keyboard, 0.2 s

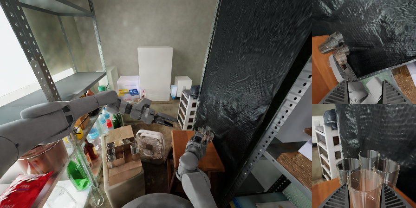R 296 576 536, 51 34 79, 84 1 -54, 54. L 95 416 505, 95 30 -10, 23 -87 -44, 59. Base. Camera 621, 0 50 86, 100 0 0

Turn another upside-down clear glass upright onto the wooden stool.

R> x10 L> z2
